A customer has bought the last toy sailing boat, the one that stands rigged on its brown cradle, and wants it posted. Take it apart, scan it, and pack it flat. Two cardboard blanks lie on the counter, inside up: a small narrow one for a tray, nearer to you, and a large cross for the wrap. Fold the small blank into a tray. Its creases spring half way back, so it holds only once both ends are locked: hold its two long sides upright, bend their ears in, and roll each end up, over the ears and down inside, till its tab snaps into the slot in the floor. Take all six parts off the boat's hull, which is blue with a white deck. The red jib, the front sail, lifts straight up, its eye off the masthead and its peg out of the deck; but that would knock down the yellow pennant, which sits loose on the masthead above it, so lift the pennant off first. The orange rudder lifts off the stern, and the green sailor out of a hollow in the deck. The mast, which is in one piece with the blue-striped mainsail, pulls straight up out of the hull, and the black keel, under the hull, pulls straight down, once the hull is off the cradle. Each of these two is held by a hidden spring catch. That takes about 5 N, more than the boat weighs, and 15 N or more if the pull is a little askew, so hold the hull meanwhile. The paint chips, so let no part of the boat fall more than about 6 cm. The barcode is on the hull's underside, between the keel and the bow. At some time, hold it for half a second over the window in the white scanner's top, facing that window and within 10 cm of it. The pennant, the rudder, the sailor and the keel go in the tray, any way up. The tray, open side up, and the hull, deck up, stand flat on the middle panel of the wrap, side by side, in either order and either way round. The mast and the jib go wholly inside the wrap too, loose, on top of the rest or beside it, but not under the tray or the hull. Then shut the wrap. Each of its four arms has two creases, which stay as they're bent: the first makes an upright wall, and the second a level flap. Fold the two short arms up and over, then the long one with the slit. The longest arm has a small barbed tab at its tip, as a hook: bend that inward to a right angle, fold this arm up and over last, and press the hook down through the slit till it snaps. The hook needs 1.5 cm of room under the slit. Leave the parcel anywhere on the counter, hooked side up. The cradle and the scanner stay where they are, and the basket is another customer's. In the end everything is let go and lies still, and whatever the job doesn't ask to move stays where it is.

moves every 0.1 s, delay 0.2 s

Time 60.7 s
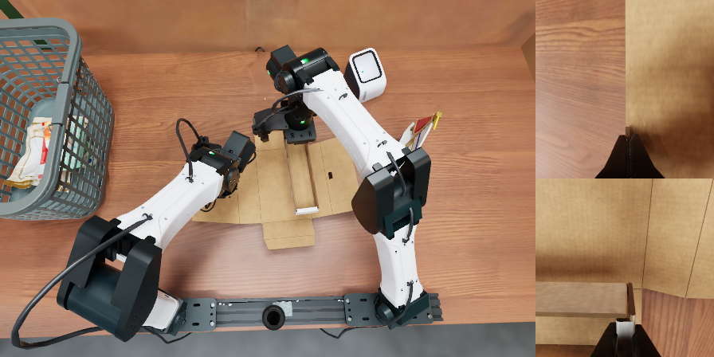C571 R514672333500600501488499599009 L450681306449583524586551506002

L498489497504499501498
L498489498504499501498
L498489498504500501498
L498489498504500501498
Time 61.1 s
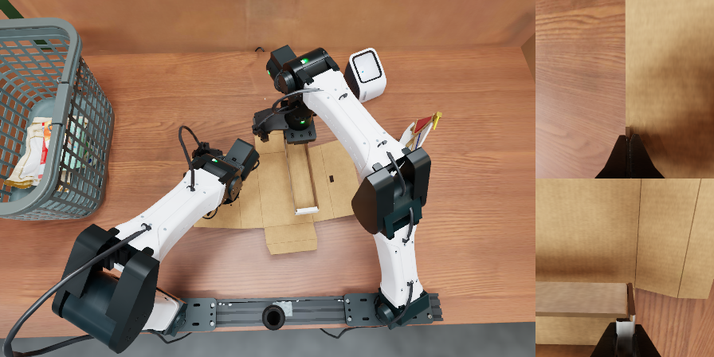C571 R514672333500600501488499599009 L451680303449582524586551508002

L499491499503500501498
L499495500
hold
hold
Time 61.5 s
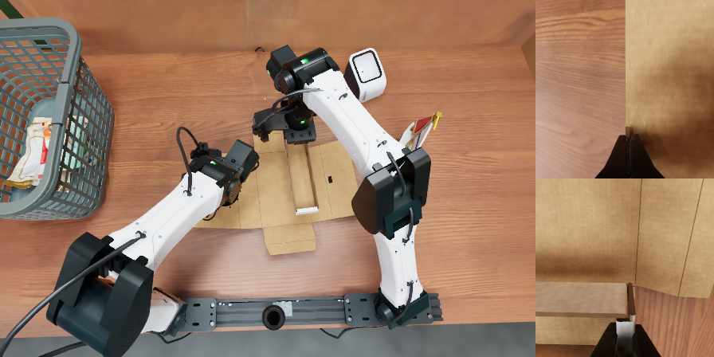C571 R514672333500600501488499599009 L450678303448581526585551509002

hold
hold
L500499500500500500526
L500499500500500500526
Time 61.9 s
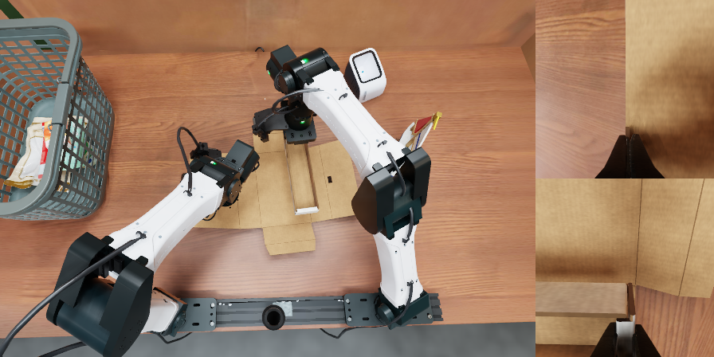C571 R514672333500600501488499599009 L450678303448581526585552509002

L501500500500500500517
hold
hold
hold
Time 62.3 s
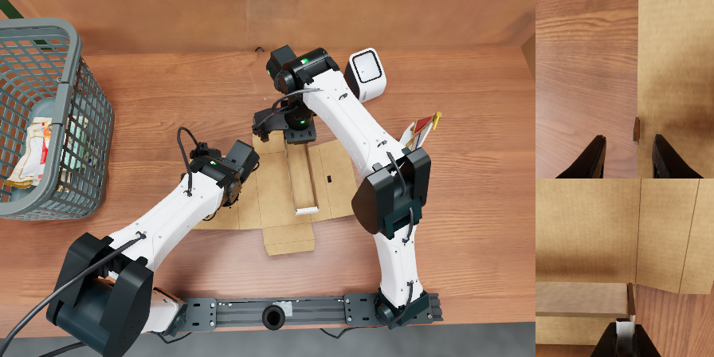C571 R514672333500600501488499599009 L450678303447581527585552510027

L505493498
L510486495
L516478497502501497500
L519473499505501495500
R490503499 L512474498507507489500
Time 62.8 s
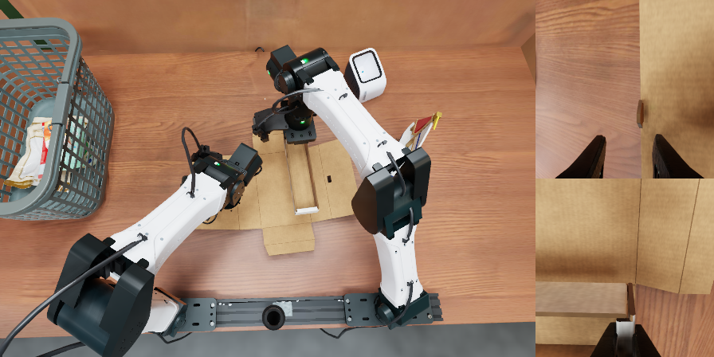C571 R514672333500600501488499599009 L451676300446580524583555507027

R480505498 L505478496508514484500
R472508499 L496480490507523480500
R463511498 L490484484504531480500
R464521498 L490488481503538481500
